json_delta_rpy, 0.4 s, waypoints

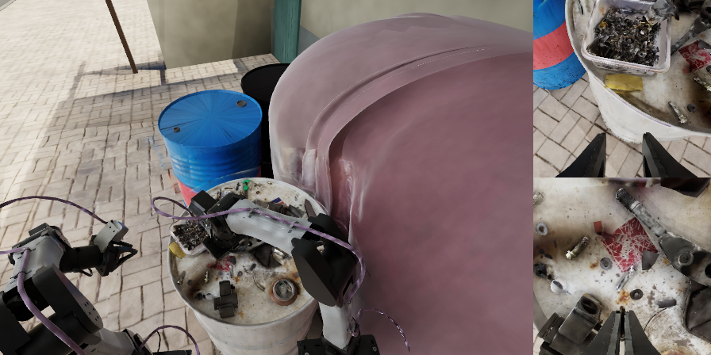R 260 49 135, 15 16 -98, 66 -75 -2, 2. L 267 316 161, 51 -54 -67, -69 -72 6, 23. Camera -128 -63 834, 70 -4 -72, -7 -100 -2

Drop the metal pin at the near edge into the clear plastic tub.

{"right": {"position": {"x": 114.3, "y": 110.3, "z": -18.2}, "rotation": {"roll": 6.5, "pitch": -5.4, "yaw": -0.9}, "grip": 0.00}, "left": {"position": {"x": 0.0, "y": 0.2, "z": 0.0}, "rotation": {"roll": 0.0, "pitch": 0.1, "yaw": 0.0}, "grip": 0.25}}
